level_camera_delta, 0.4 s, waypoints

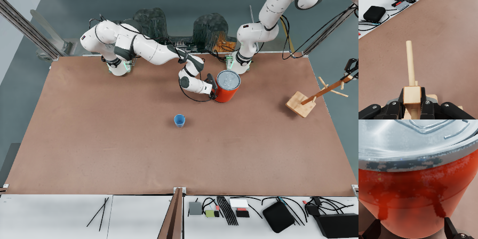R 250 976 575, 68 70 21, 30 0 -95, 89. L 880 672 460, -49 75 -45, -68 -1 73, 23. Camera 1067, -2 94 34, 100 2 0

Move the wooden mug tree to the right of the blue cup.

R494536487499502502500 L500500500498500500477
